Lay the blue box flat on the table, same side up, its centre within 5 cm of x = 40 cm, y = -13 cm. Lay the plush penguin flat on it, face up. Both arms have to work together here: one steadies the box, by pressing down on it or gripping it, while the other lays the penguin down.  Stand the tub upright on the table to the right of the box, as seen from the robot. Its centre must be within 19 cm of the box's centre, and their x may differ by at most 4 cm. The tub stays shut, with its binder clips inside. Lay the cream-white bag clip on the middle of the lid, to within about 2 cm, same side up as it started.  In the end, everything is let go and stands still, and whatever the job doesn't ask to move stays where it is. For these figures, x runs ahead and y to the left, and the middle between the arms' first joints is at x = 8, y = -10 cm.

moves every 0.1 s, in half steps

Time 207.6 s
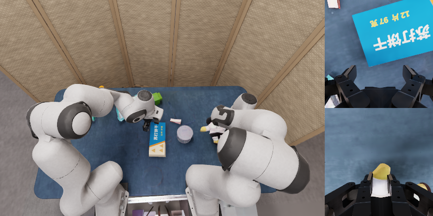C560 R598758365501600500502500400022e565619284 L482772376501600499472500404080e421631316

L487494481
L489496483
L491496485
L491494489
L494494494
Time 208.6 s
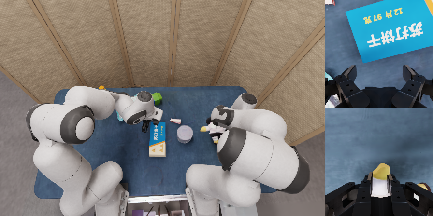C560 R598758365501600500502500400022e565619284 L480771373499600499473499404080e424628312

hold
L504502500
L506502498
L506502498
L506504498
L504504500
L504504500
L512498503493506486460
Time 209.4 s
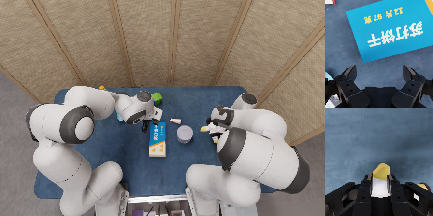C560 R598758365501600500502500400022e565619284 L480771373499600499472499404080e423629313

L522492505486512473460
R476498497 L528486508480516461460
R454494493 L529482512475516454460
R427492488 L531484514475516454460
R405488483 L535484514474516456461
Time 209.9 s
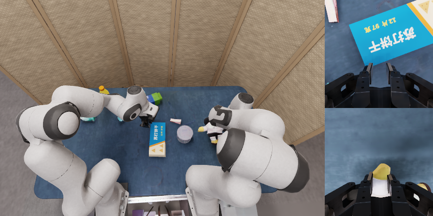C560 R593758365501600498503498400022e564619283 L483768374518598488462496407017e410633315

R399482478 L537484512476514461476
R397480472502502500490 L538484508478514463491
R400480468 L536482506478514465500
R400482466504504500490 L532482506480514467500
R425484472506504500490 L522488503483510475500
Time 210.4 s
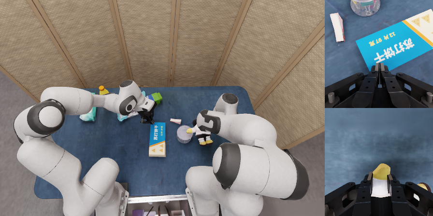C560 R575757362502600497504497400022e561618276 L487765376537590476454495411001e395645321

R424488470506506502490 L520492505485510479499
R420490467504506502490 L520496503485510481499e468552526
R408492465504506502490 L522498503485510479499
R427492472504504502490 L516502505489508485499
R425492472504504502490 L510514503490506491499
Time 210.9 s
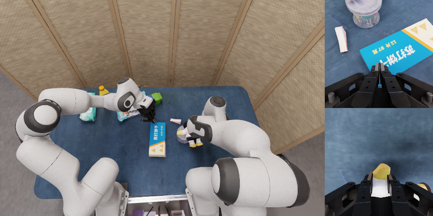C560 R561757358501600498503498400022e560619270 L490764376546583469449496414001e389652324

R424490470504506502490 L506524500492504496499
R412492467504506500490 L502532500494502500499
R431492472504504500490 L502530500494502500499
R430492470 L504532502
R428492468504506502490 L506534504
